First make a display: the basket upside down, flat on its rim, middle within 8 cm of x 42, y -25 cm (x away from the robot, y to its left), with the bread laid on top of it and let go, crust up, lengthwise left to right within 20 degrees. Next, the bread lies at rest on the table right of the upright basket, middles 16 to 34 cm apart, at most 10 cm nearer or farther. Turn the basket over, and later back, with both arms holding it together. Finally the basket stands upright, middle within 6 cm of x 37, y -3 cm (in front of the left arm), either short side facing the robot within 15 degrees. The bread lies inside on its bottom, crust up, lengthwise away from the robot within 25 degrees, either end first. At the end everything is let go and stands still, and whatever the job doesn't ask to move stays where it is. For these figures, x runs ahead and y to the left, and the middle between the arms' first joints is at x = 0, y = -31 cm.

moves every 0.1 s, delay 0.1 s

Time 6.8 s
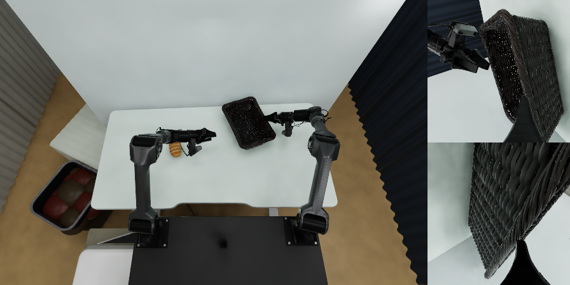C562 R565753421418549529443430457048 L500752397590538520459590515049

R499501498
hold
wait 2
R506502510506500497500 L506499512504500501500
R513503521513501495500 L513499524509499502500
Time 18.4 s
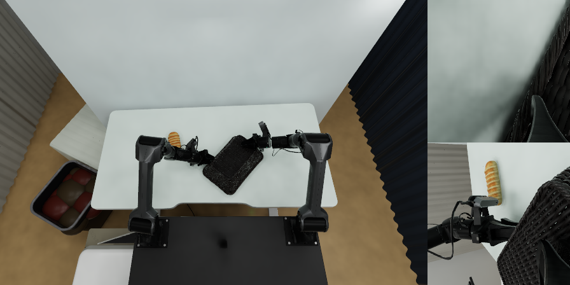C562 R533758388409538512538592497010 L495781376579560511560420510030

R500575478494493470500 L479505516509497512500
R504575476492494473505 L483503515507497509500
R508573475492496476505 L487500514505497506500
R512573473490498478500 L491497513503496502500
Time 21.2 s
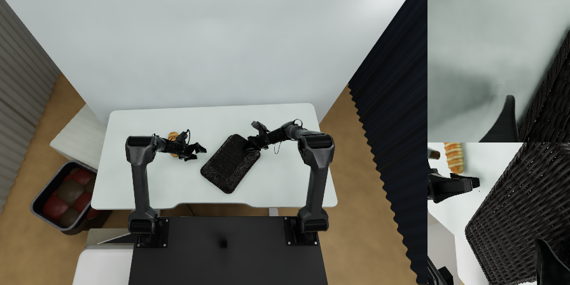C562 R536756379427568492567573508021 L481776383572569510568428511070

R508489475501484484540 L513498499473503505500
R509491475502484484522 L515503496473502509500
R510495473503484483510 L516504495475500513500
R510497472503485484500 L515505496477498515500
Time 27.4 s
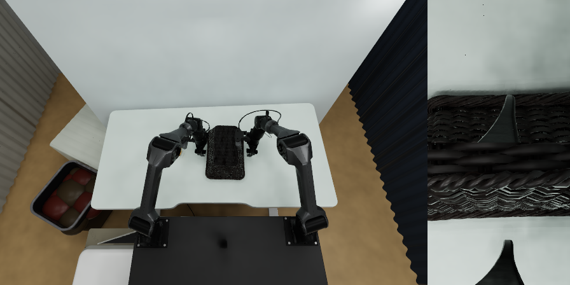C562 R542774389486599490508511599070 L485777388515598492519505598070

R501489498490523510500 L496494491498523489500
R501490498490523510500 L496495490498522489500
R501490498490523510500 L496495490499522488500
R501491497490523509500 L497495490500522487500
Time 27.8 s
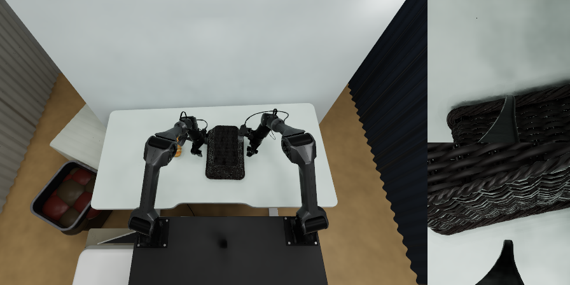C562 R543772388475595484528523593070 L483776386524596486543502590070

R501492495490522509500 L497496490501521487500
R501492496490522509500 L497496490503521487500
R501491496490522510500 L497496490504521486500
R501489497490523510500 L497495491505520485500
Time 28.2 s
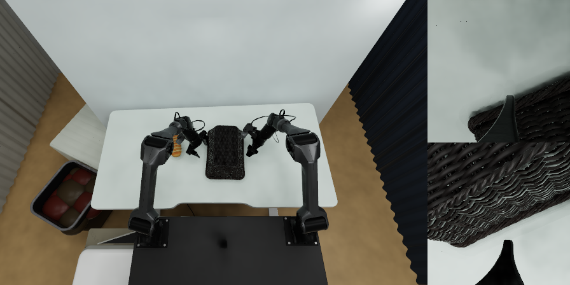C562 R544771386463591481546536581070 L482777384533593482562493578070

R501489497490523510500 L497493492506519485500
R501488498490523510500 L497492492508519485500
R501487499491523510500 L498492492509519485500
R502487499491523510500 L498491494511518485500
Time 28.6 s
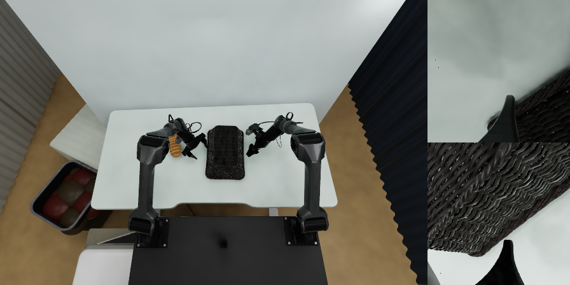C562 R545771384451585481559549564070 L481777382543588481575477562070

R502487499491523510500 L499491495512517485500
R502488500492523510500 L498491496513516485460
R502488501492523509500 L498492497515516485460
R502488503492523509500 L498492497516515486466
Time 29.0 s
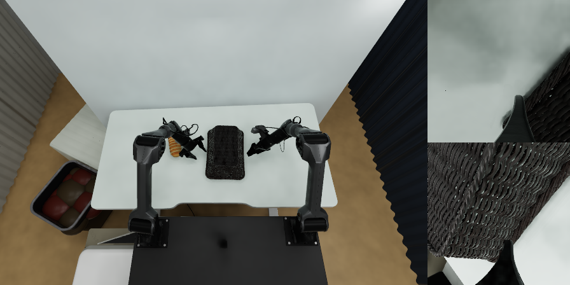C562 R546769381439578484566561543070 L480776380553583482580459543047

R503489504493523509500 L498492498517514486485
R504489504493523509500 L497492499519513487495
R504489503493524509500 L497492499520512488500
R504489504493524509500 L497492499521511489500
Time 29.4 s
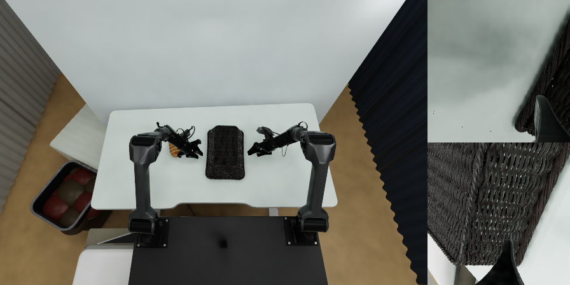C562 R547768380429570492568570521070 L480776379562577486578441521023

R505489504493524509500 L497492500521511489500
R504491505496517506500 L498492501515507492500
R503492506499510503500 L498493503509503495500
R502493507501505501500 L499493503505500498500
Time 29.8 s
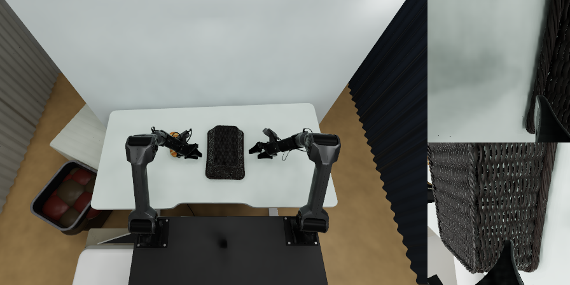C562 R548767379424564501564576501070 L479776379568573492573432501023

R502493507502503500500 L499493503503499499500
R502494506 L499494502
R502494506 L500494502
R502495504 L500495502
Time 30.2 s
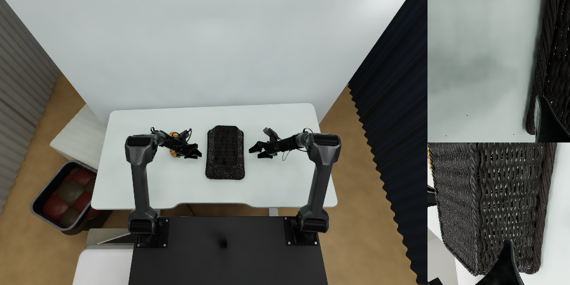C562 R548766379424564503564576501070 L479775379569573494573431500023

R502497502 L500497501
R501499501
hold
hold
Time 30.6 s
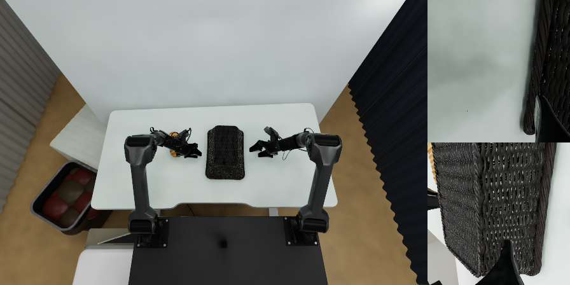C562 R548765380423564505564577500070 L479774379569572495572431500023

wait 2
R492509496500501501500 L509502498500501500500
R483517493 L519503495500503500500
R477524491500502501500 L519518495500504500500
R473528488499502500500 L516533495499504499500
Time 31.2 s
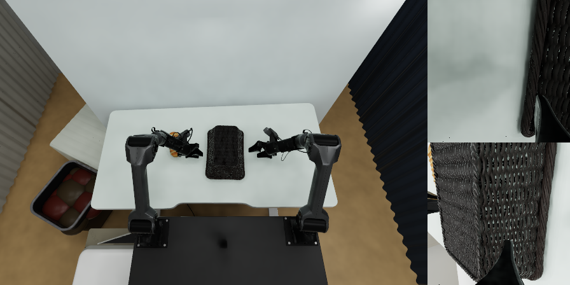C562 R546767380423564507564577500070 L482774379569572495572431498023

R480522491 L508531497
R483516495 L509523499
R484511498 L515514500
R483509498 L518510501
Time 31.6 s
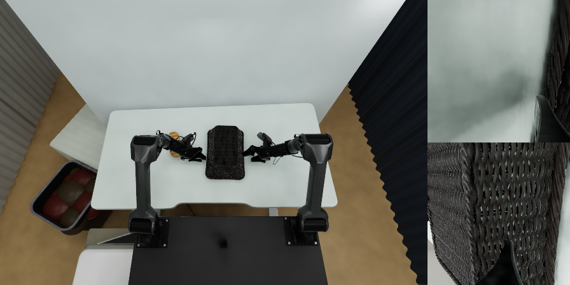C562 R540773378424564508564577498070 L485782378569572493572430498023

R483508498 L518509500
R485506499 L515507499
R488504499 L512506499
R489504498 L513505498
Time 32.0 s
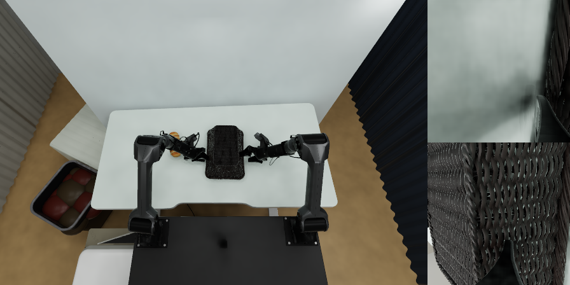C562 R537773378424564509564577497070 L488783378569572494572431497023

R489504497 L513504496
R489502496500498501510 L513503495
R489499496500497503510 L513503494498502499500
R486497495500498509518 L512502493498502499500
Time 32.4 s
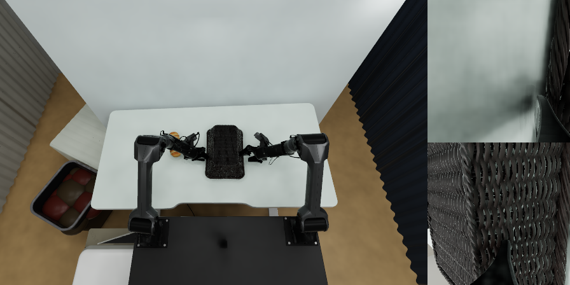C562 R537774379424564510564577496076 L488784379568573495573431497023

R482493494501498514513 L512501493498503498500
R476489493502498520510 L510500493498503497500
R472486492503498523505 L509500492498503497500
R469483491502497523500 L509499492498503495500
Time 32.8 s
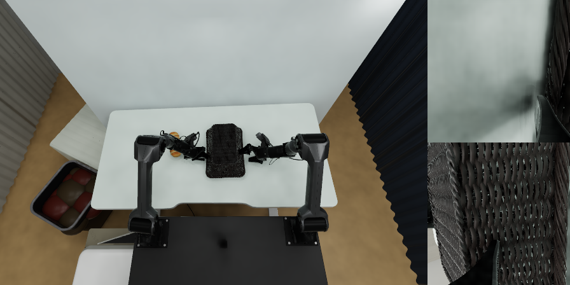C562 R536774380420558514558581496092 L488784380568573496573432498023

R468482491502496523500 L509498491498503494500
R471481491500496518495 L510495491497502493500
R474481491499495514495 L510493491497501492500
R478480493496496510495 L509488490495499491509
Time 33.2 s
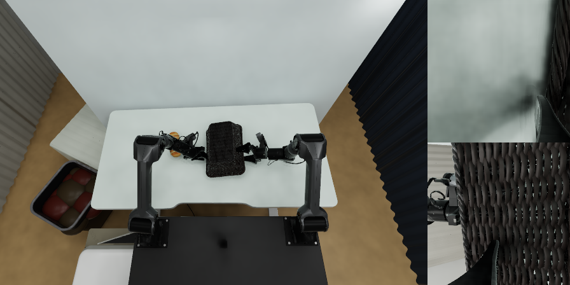C562 R530768380409538517538592496092 L487783380570571497571430498023

R482479496493498507495 L509483490494498490509
R488476499488501505495 L509474491491494486517
R492473501485504504495 L509465493488490483513
R495474502482506504495 L508459496486488482520
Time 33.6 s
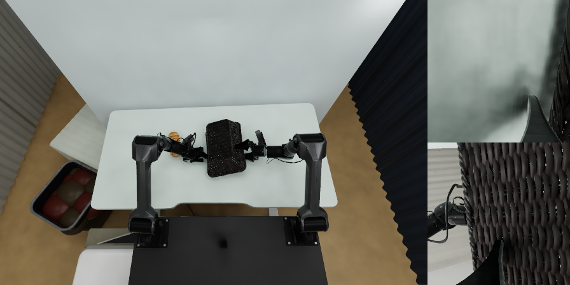C562 R528761381407533517531594488085 L487782378574567497567426507038

R497477502480507504495 L507457500486486482515
R498482501480507504495 L508458501485486482525
R499486500480506504495 L509459502485486481519
R499489498481506504495 L511461502485486481526
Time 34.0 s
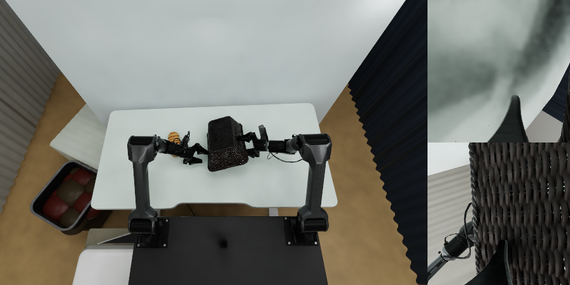C562 R529753385408532522524591466078 L488774377583556500553421531067

R498491496482505504495 L512462501485486481518
R496491495482504504495 L514462502485486481514
R494491494482504504495 L515460504485487481506
R493490494481504504495 L516459506484488481500
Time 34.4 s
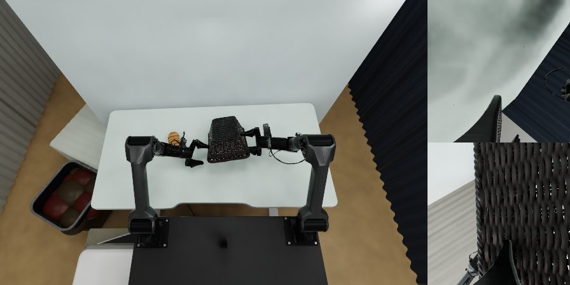C562 R532749388409533527515584447071 L490767377589545507534423554091

R493489494482504505495 L516459507484489481500
R492488497481505504495 L516458510484491483495
R491488499482504504495 L515460512485492485495
R491492497487502503508 L512466509490496489495
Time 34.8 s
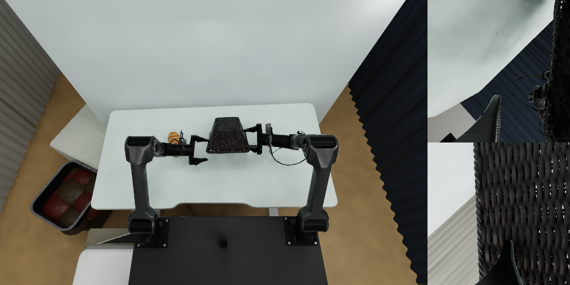C562 R533745390411534530504572431070 L493759380593534514513432572089

R490494497491499502500 L510471509494498492495
R489495497493498501500 L509474509496500494495
R489495497494497501500 L508475509498501494495
R489496496496497500500 L508477508499502495495
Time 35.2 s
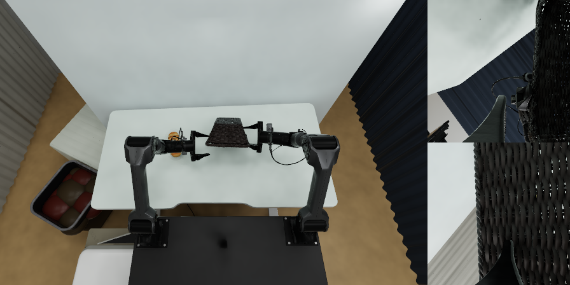C562 R533743391412535532498564423070 L494753384594531517505440580082

R489496495497496500500 L508478506500502495495
R489496495497496500500 L507480505499502495495
R490496496497497501500 L506482504499502496495
R490496496497497501500 L506482504499502496495
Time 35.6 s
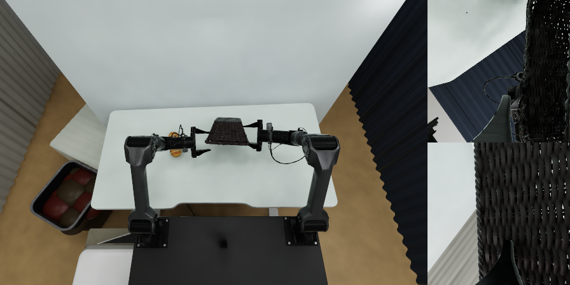C562 R533742392412536531497561421070 L495750387594529518502443582075

R490497496497496501500 L506483502500503497495
R490497495498496500500 L505486500501503497495
R490498494500496500500 L505487498502503498495
R490498494500496500500 L505488497503504498495
